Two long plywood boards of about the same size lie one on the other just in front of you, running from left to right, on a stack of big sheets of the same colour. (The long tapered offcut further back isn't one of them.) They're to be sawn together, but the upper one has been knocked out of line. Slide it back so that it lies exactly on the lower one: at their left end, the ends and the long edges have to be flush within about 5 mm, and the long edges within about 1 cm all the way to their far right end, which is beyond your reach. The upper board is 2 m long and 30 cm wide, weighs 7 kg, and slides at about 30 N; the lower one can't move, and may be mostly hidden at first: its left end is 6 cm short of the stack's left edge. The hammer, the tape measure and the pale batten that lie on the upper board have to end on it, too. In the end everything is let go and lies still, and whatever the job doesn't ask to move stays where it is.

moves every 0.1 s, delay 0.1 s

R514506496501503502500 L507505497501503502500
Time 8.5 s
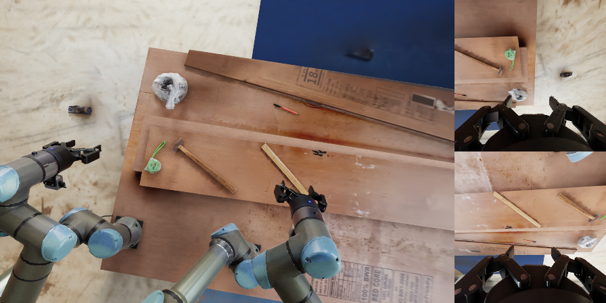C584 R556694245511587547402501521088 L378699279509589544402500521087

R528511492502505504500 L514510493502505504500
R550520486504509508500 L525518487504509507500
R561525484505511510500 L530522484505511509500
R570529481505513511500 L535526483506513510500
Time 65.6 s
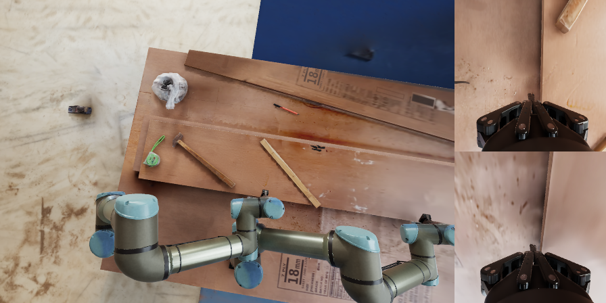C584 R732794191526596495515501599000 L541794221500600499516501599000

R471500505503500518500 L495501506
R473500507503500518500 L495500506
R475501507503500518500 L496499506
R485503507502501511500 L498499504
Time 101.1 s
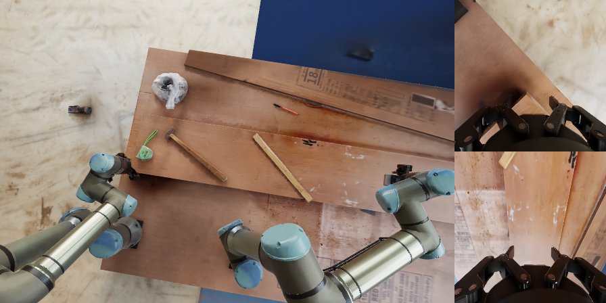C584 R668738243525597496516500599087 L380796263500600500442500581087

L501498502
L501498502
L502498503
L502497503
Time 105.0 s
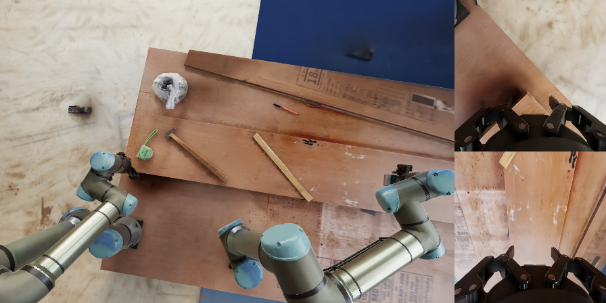C584 R668738243525597496516500599087 L380795264499600499442500581087

L501497503
L502497504
L503496506
L504495508
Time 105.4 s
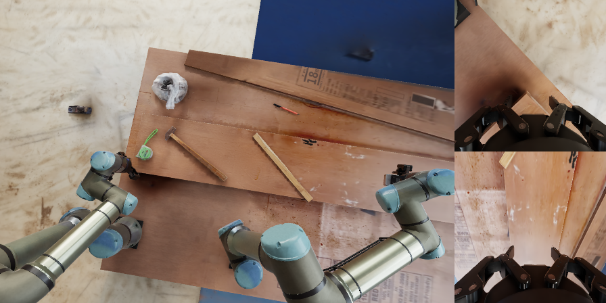C584 R668738243525597496516500599087 L380795264498600498442501581087

L505495508
L504496506
L504497505
L500500500500500500500
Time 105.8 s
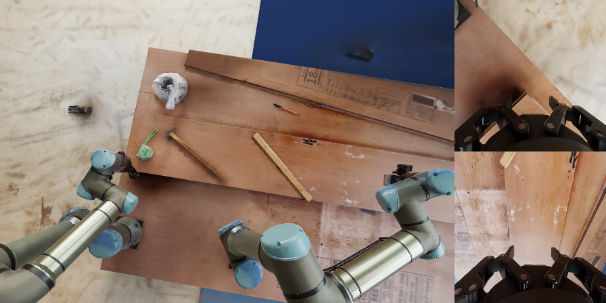C584 R668738243525597496516500599087 L380795264498600498442501581087

L500500500
L499500498
L497501496
L498501497
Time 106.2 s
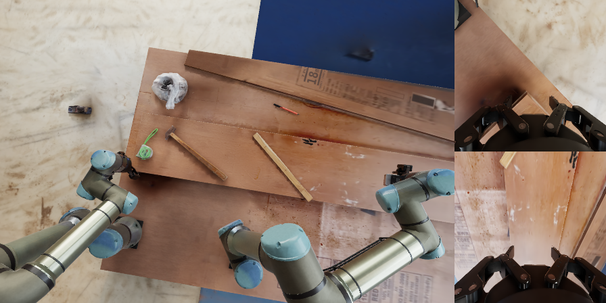C584 R668738243525597496516500599087 L380795264498600497442501581087

L498502498
hold
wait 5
L498493499
L497486497
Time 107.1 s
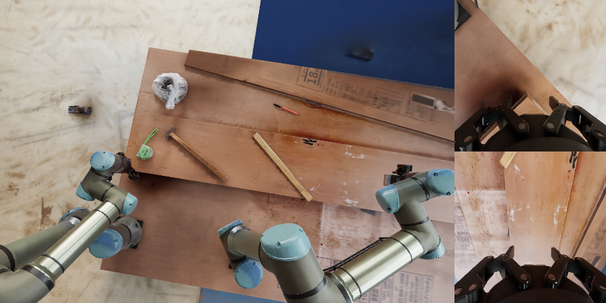C584 R668738243525597496516500599087 L379795263498600497442501581087

L495469496
L495458496
L493445496
L493441495
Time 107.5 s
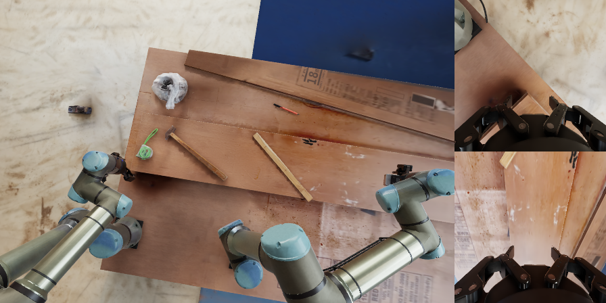C584 R668738243525597496516500599087 L377784262498600497442501581087

L493443495
L495448496
L496462497
L498472499
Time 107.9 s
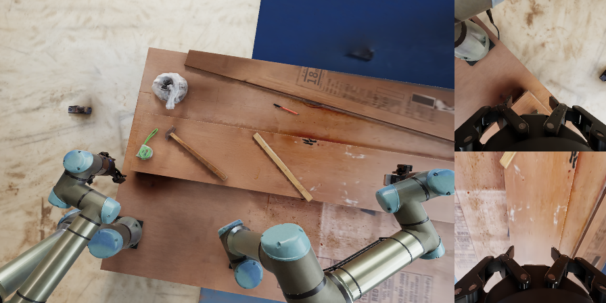C584 R668738243525597496516500599087 L375762260498600497442501581087

L499487499
L500494500
hold
hold
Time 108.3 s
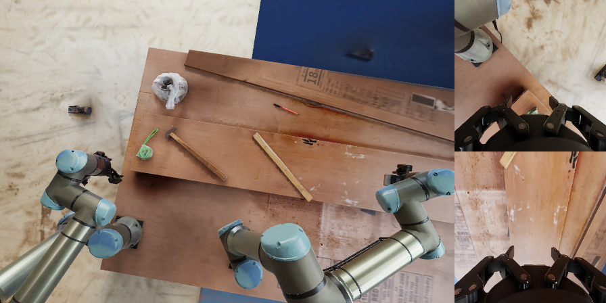C584 R668738243525597496516500599087 L374759260498600497442501581087

hold
hold
hold
hold
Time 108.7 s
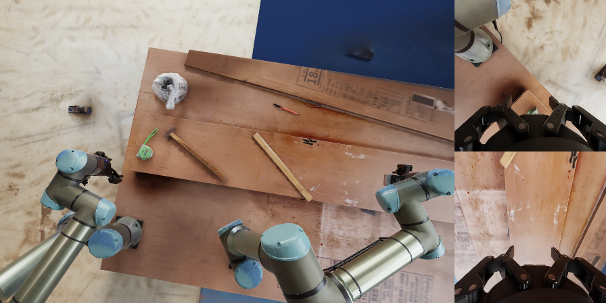C584 R668738243525597496516500599087 L374759260498600497442501581087

hold
hold
hold
hold
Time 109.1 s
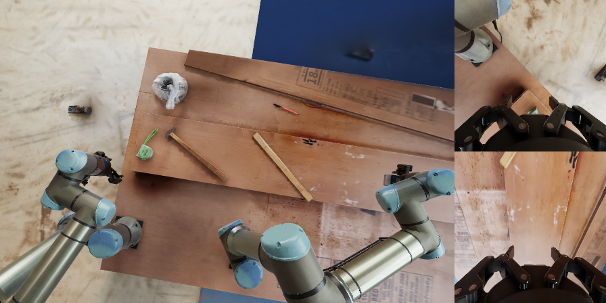C584 R668738243525597496516500599087 L374759260498600498442501581087

hold
hold
hold
hold
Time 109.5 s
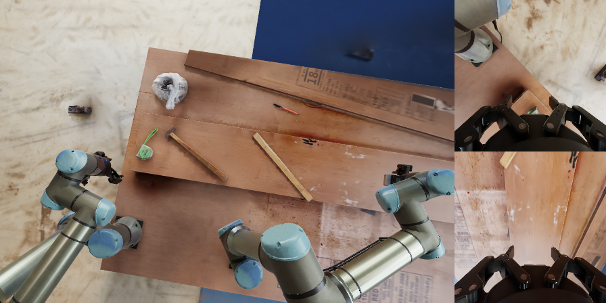C584 R668738243525597496516500599087 L374759260498600498442501581087

done
